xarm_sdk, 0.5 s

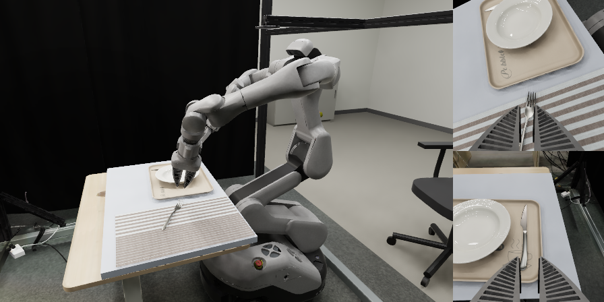R 424 -264 122, 64 -2 -77, -3 -100 0, 27. L 596 166 117, 8 -47 -88, -93 29 -24, 19. Camera 777 1157 611, -32 -88 -34, -94 34 0
right.set_servo_cartesian([424.3, -264.1, 121.6, -180.0, -39.9, -1.5])
right.set_gripper_position(192)
left.set_servo_cartesian([595.6, 166.1, 117.5, -164.9, -24.1, -113.9])
left.set_gripper_position(137)

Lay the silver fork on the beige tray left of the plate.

right.set_servo_cartesian([424.3, -264.2, 121.4, -180.0, -39.9, -1.5])
right.set_gripper_position(200)
left.set_servo_cartesian([638.7, 212.3, 78.9, -166.9, -4.2, -122.7])
left.set_gripper_position(146)
